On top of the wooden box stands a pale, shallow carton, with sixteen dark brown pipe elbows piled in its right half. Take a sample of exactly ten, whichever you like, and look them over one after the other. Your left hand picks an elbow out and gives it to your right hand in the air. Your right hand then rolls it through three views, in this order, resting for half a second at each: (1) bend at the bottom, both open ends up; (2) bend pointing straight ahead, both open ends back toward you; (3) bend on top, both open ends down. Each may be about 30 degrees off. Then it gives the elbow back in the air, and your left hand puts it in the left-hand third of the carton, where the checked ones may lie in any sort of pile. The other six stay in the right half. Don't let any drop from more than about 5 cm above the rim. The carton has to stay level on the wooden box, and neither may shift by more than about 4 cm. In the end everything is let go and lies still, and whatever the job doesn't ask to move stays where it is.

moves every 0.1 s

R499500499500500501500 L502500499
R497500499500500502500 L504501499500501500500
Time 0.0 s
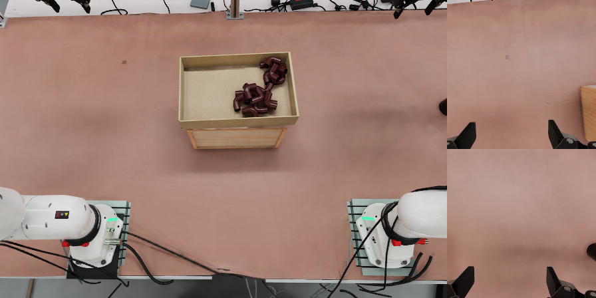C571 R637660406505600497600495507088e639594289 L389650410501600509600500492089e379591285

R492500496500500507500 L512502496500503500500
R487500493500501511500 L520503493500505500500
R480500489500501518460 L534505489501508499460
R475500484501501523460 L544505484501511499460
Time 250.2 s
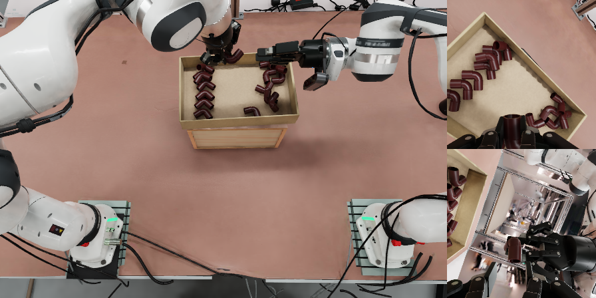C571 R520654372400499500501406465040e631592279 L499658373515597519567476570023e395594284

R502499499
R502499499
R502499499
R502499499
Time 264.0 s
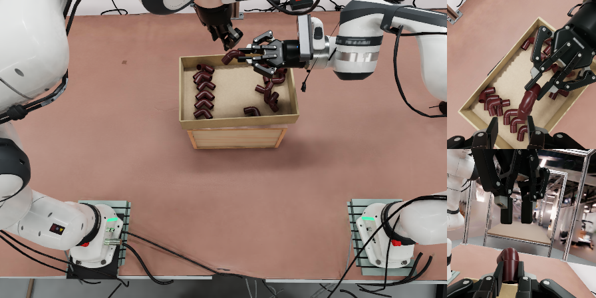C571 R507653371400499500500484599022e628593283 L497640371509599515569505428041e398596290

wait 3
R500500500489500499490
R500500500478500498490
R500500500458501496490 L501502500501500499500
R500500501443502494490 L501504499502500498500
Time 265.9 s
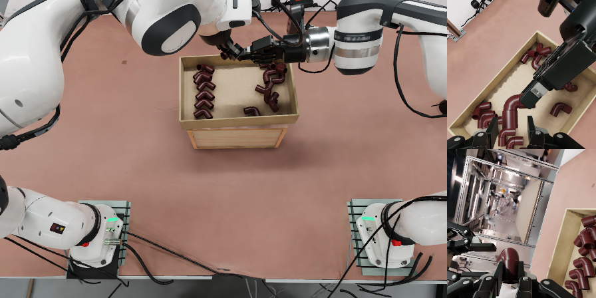C571 R507654372401513500512596524022e628593282 L500648371519594527570506428041e393592278

R502497496497501499490 L493497497
R502497496497501499490 L494498497
R502498496 L496501498
R502499496 L499505499
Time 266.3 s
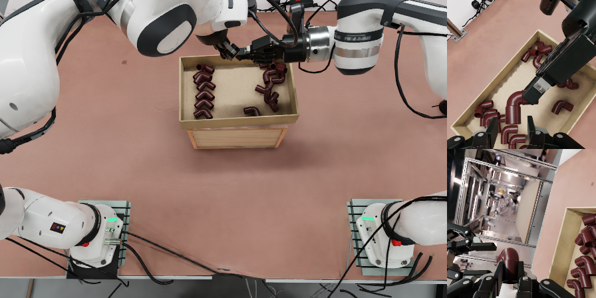C571 R507653372401513500513597522022e628592281 L498647371519594528569507428041e392591276

R502500497 L503512502
R503501498 L506518504
R503502499 L506518505
R502502500 L507516505
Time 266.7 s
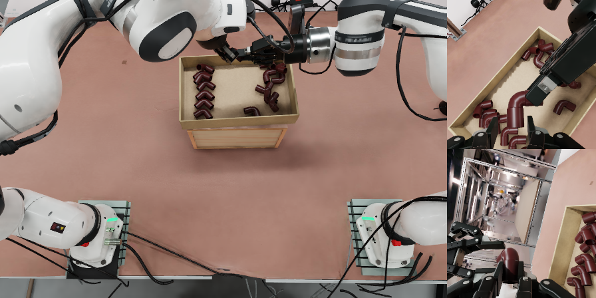C571 R507653371401514500514597521022e629592280 L498651371520594528569507428041e392591276

L507511505
L507506505
L508504504
L508503504
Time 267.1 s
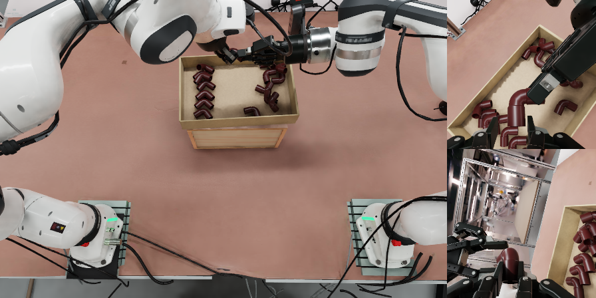C571 R508654371401514500514597521022e629592280 L498653371520594528569507428041e392591276

L508503504500500500460
L508503504500500500460
L507503504500500501460
L504503506500500501476
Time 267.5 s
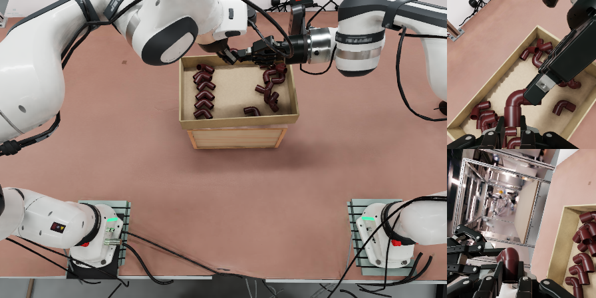C571 R508654371401514501514597521022e629592280 L499653371520594528568507427023e392591276

R499498500 L503502506500500501478
R498497500 L503501506500500501478
R497497499 L502501505500499501478
R496497497 L501501503
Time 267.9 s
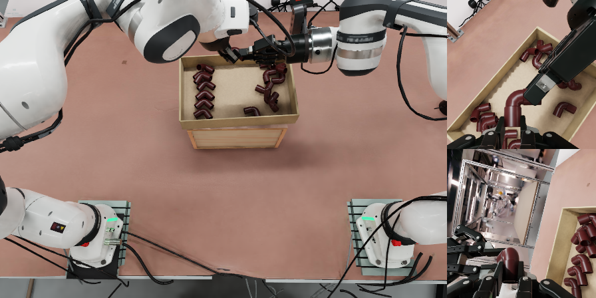C571 R509654372401514501514597521022e629592280 L500653372520594528568507427023e393592278

R495497496 L500501502
R495497496
R495497496
R495497496
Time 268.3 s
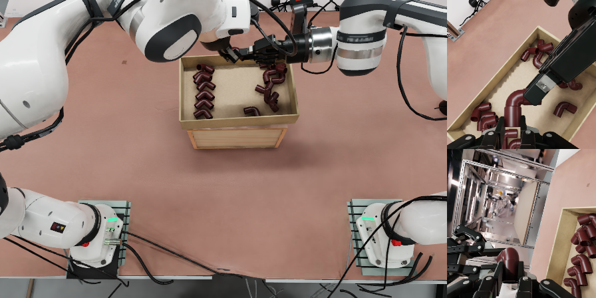C571 R509654373401514501514597521022e629592280 L500653372519594528568508427023e393592278

R495497496
R495497496
R495497496 L500501502
R495497497 L500501502
R496497497 L500501502
R496497497 L500501502
R496497497 L500501502
R496497497 L500501502
R496497497 L500501503
R496497497 L501501503
R496497497 L501501503
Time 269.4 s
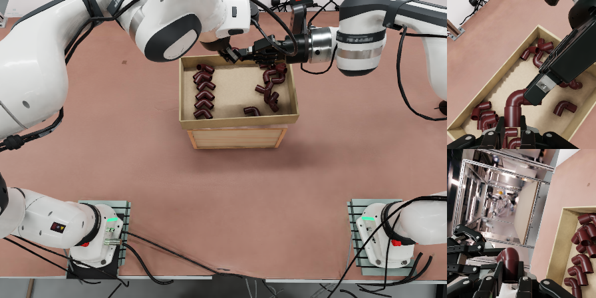C571 R508654372401514501514597521022e629592280 L499653372518594527568508427023e393592278

R496497497 L501501503
R496497497 L501501503
R498499498 L501501502
R500500500500500500490 L501501500500500500490
R500500500500500500519
R500500500500500500519
R501500500500500500519
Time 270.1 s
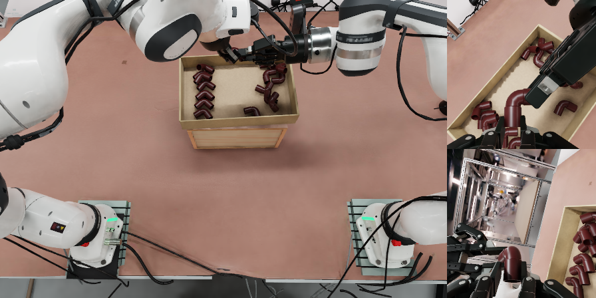C571 R507653371401514500513597521035e629592280 L499653372518595527568508427023e393592278

R502502502500501499512
R505504506 L502498499
R505504506 L501498499
R505504506 L501498499
R505504506 L501498499
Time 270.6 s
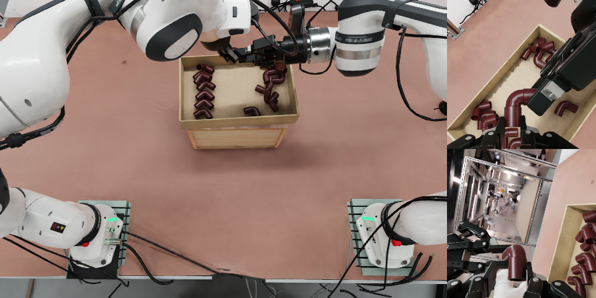C571 R507653371401514499513597522041e629592280 L499654372518595527568508427023e393592279

R505504506 L501498498
R505504505 L500498498
R504503504 L499498498
R505502503 L499498498
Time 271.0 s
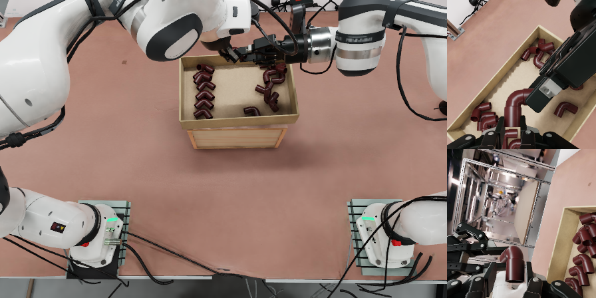C571 R508654372401514501514597522041e629592280 L500654372518594527568508427023e393592279

R505501501 L499498498
R516499500 L498499497
R527498499 L497501498
R546498497 L483515498497499501490
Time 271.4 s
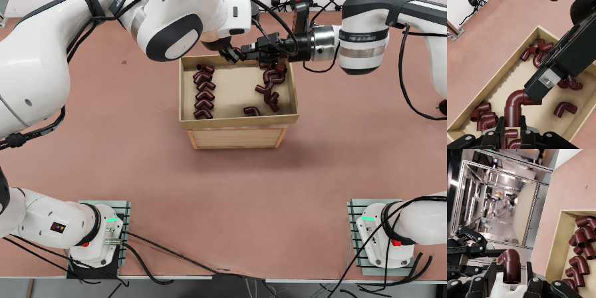C571 R512654374401515502515596522041e630592279 L500654372518594527568508427023e393592279

R561497494 L470529498494498501490
R577501492 L454549497492497502490
R586504490 L442562496491496502490
R592507488 L437570494491497501490
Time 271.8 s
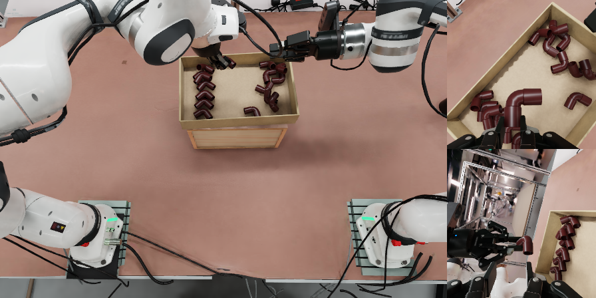C571 R533655375401516502516596522041e634590273 L490668374515597520571504430023e392592279

R594508487 L436572492491497501490
R588508487 L450559490494498501490
R581508488 L464545489496499500490
R558505489 L479525489
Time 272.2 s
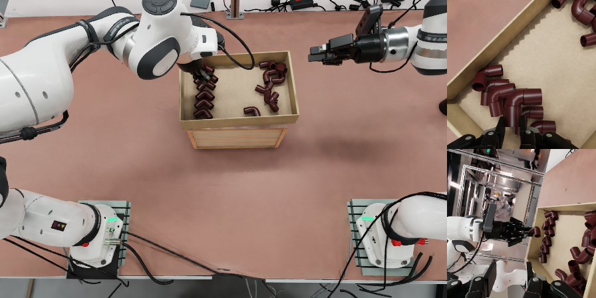C571 R561658374401516502516597520041e638590268 L478686374512598514573501432023e391592279

R537503490 L488513490
R516501490 L491504492
R504500490502498501500 L492500493
R500499490502498501500 L492498493
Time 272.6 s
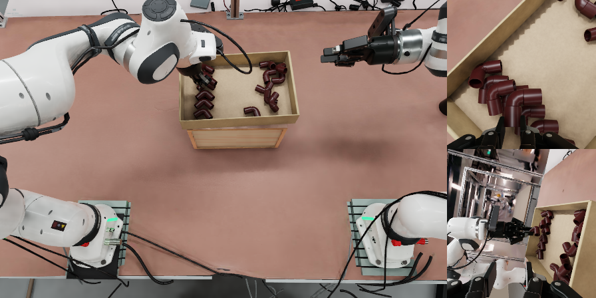C571 R568658373401515503516597520041e640590267 L477689373512598514574500432023e391592279

R500499491502498501500 L492498493
R500499491 L491498494
R500498491 L492498496
R500499493 L495502497
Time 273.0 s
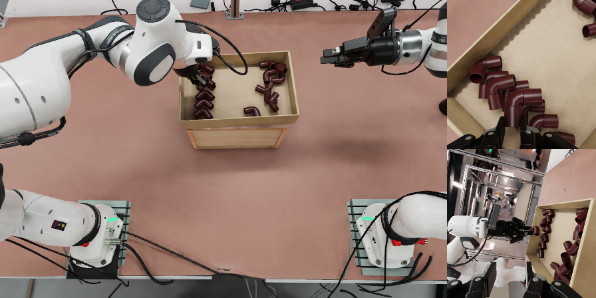C571 R567658372401515502515597521041e640590267 L475689372514598513573499432023e390591277

R501499495 L498506498
R501499498 L501515499
L503522500
L504522501
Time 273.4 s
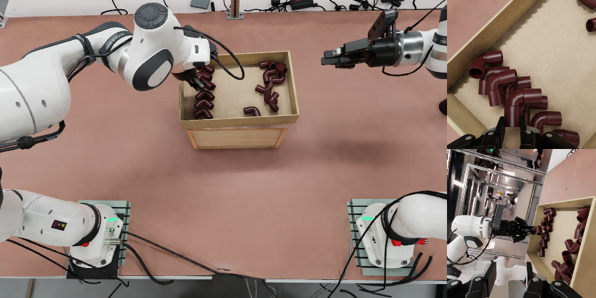C571 R568658371401514501514597522041e640590266 L474691371514598514573500432023e390591276

L505520502
L506514503
L508509504
L509507505499500500514
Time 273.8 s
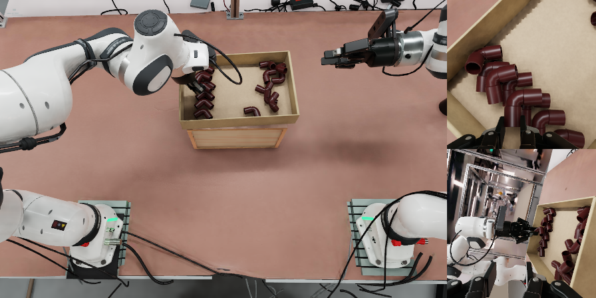C571 R567658371401514501514597522041e640590266 L473694370514598514573500432023e390591276

L509506505499500500513
L509506505499500500513
L509506505499500500508
L509506505
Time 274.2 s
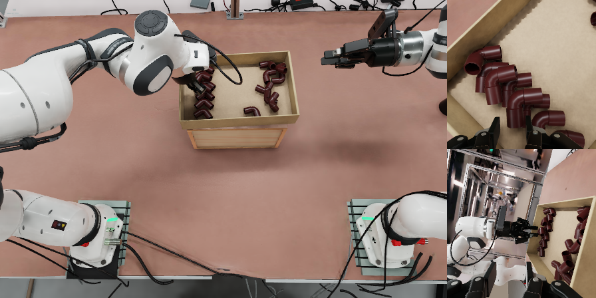C571 R567658371401515501514597522041e640590266 L473695370514598514573500432036e390591276

L508505505
L506502505
L503500505
L501498503
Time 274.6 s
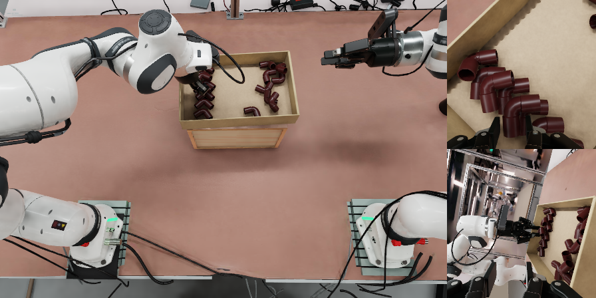C571 R567658371401515501514597522041e640590266 L475696372515598513573498431036e391591279

L499498501
L498498499
L497498498
L497497497
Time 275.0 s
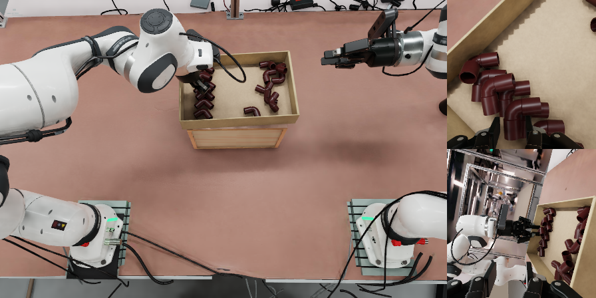C571 R567658371401515501514597522041e640590266 L476696372514598514573499432036e391592279

R500501501496500500500 L500486498500503502500
R500500501493501500500 L503474499500506502500
R500500501480502501500 L519470501499521502500
R500500501469504501500 L533472503499535503500
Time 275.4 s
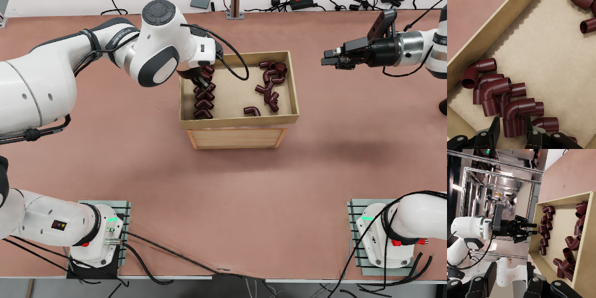C571 R568658371401515501515598516041e640590266 L477691372513598513569500428036e391592279

R500500501455506502500 L554482505498548503500
R500501501446507503500 L572494508497555502500
R500501501441507504500 L586504511496559500505
R499501501438507505500 L592509514495561499505
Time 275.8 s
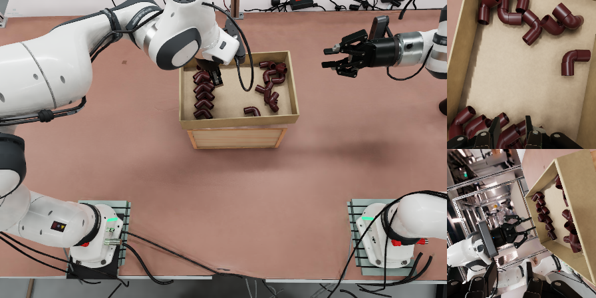C571 R568658370401514500513590459041e640590266 L496685373514599505519503402038e397597292

R499500502437508505500 L589510516495561497505
R499499503436508505500 L585508516495560496500
R499498504436508506500 L567506513496549495500
R499497504437508506500 L552504509497538495500
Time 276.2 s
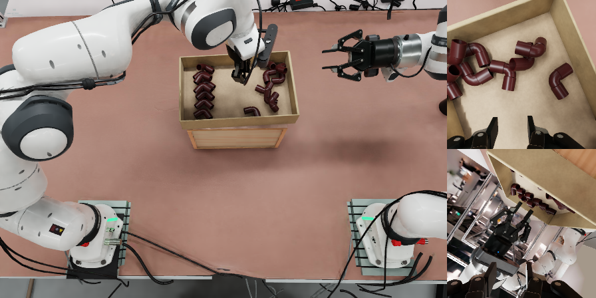C571 R568659370401512499507547412041e640590268 L517687376516599494465499406041e408610310

R500497504437507506500 L533502504498524496500
R500497504436507506500 L519499500499515497500
R500497504436506506500 L511497497499509499500
R500497504436506507500 L507496495500507499500
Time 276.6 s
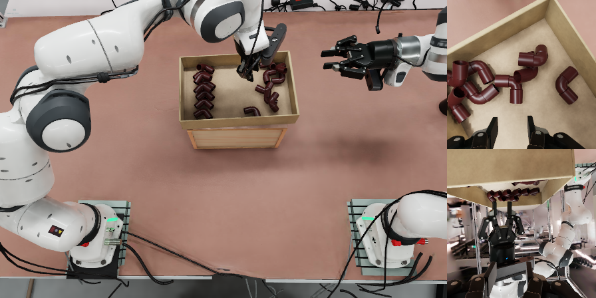C571 R567658370400509498500484401041e640590269 L521688379517598490454499411041e412616315

R500497504436506506500 L506498494500506500500
R500497504436505506500 L507500493500506499500
R501497504438505506500 L506501494500505500500
R501497505441504505500 L504501496
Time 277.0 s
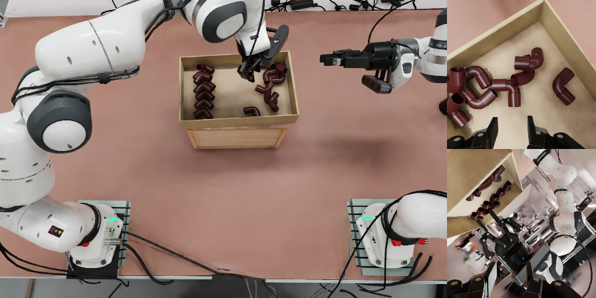C571 R567658370400505498498433426041e640590270 L522687377517598490450499413041e412617315

R501497505453504505500 L502501499
R501497505463503505500
R501497505476503505500 L499501502
R501497504486502504500
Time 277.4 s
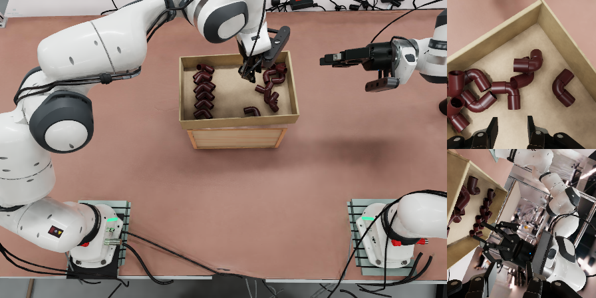C571 R567658370400503498498408460041e640590270 L523687377517598489449499414041e413617315

R501497504492502504500
R501497504495502504500
R501497505496502504500
R501497505496503504500
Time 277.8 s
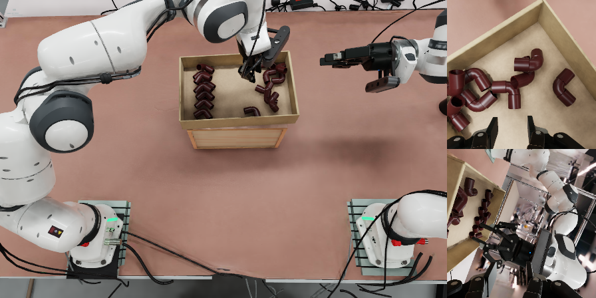C571 R567658370400503498498407463041e640590271 L523687377517598489449499414041e413617315

R500497504497502503500
R500499502
hold
R498499500
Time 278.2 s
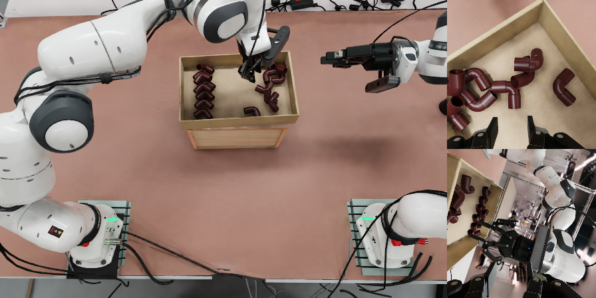C571 R568658371400500500500406465041e640590272 L523687377517598489449499414041e413617315

R498499499
R498499499
hold
hold
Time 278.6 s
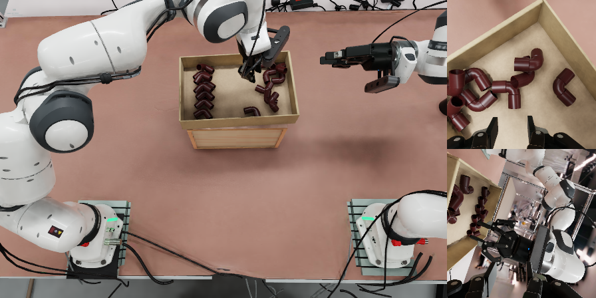C571 R567658371400500500501406465041e640590272 L523687377517598489449499414041e413617315

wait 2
L500502499
L501504498501499500500
L503512497503499500500
L505520496504499500500
L506528496505499501500
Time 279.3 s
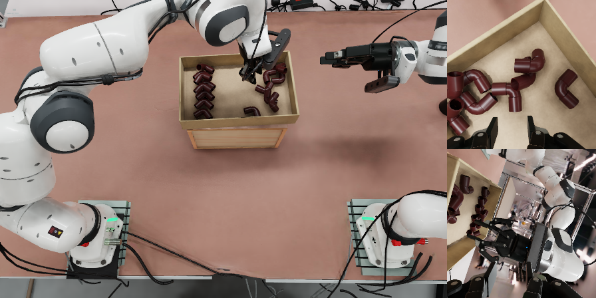C571 R568658371400500500501406465041e640590272 L524689377517598490448500414041e413617315

L505531495505499501500
L503525496504498501500
L502519498502498500500
L501511500501497500500
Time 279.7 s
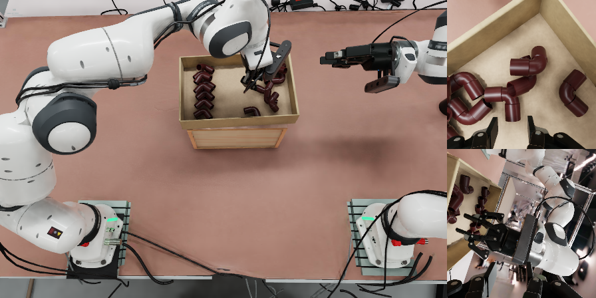C571 R568658371400500500501406465041e640590272 L525697375515599493447502415041e414618315

L500506501501497500500
L501504501501497499500
L502503500501497499500
L502503500501497499500
L501504500
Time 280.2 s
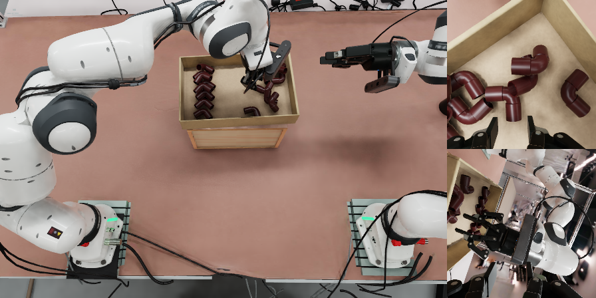C571 R568658371400500500500406465041e640590272 L525697376516599493448503415041e414618315

L501506499
L500507499
L501511499
L501514499
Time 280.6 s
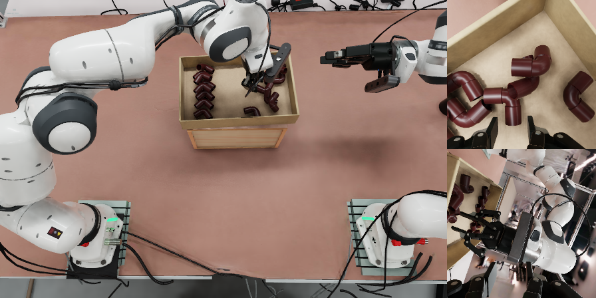C571 R568657371400500500500406465041e640590271 L526700375516599494449503414041e414618315

L501514500
L502513501
L502508501
L503505502
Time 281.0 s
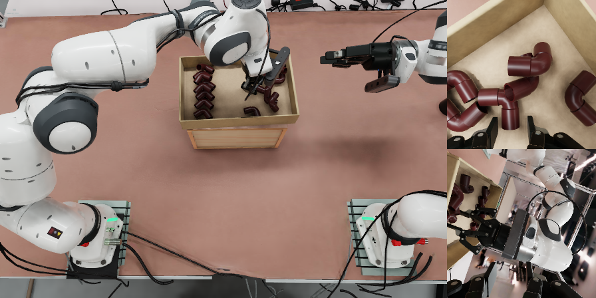C571 R568657371400500500500406465041e640590271 L526703375516599494449503414041e414618315

L503503502
L502502502
L503502502
L502502502
L502502502500500500460
L502502501500500500460
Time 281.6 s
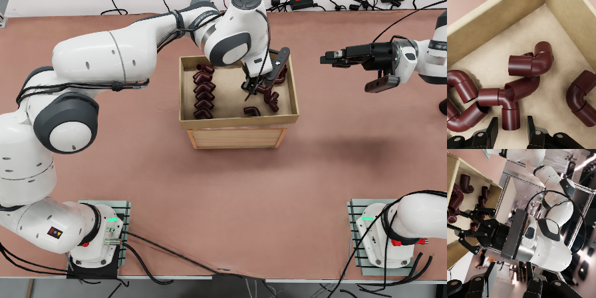C571 R568657371400500500500406465041e640590271 L526703375516599495449503414041e414618315

L502501501500500500460
L502500501500500500476
L502499501500500500478
L502499501500500500478
L502500500500500500478
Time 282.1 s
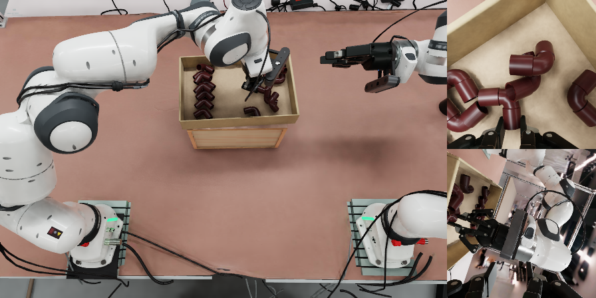C571 R568657371400500500500406465041e640590271 L526703375516599495449504414023e414618315

L502500500
L502500499
hold
hold
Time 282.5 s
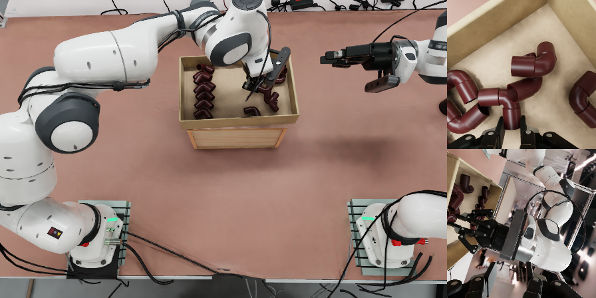C571 R568657371400500500500406465041e640590271 L526703375516599495449504414023e415618316

L500499499
L498498499
L492490499
L485482499
R492501500 L471462498502502500490
